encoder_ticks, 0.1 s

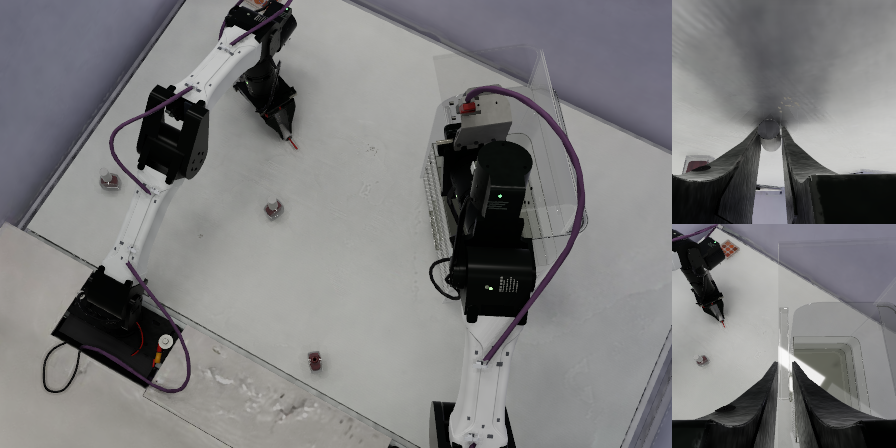R joints 27 100 143 -64 -10 -5, 365 -95 470, 75 55 -37, 60 -80 2, 10. L joints 0 148 131 -80 11 -62, 452 246 12, -11 -18 -98, 89 -45 -2, 15. Camera -108 -178 1449, 29 16 -94, 48 -88 0
2353,3191,3678,1316,1932,1993,10,2047,3728,3536,1142,2175,1338,15

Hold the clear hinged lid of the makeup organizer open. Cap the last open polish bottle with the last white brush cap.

2352,3197,3675,1328,1927,1990,4,2047,3728,3536,1142,2175,1338,0
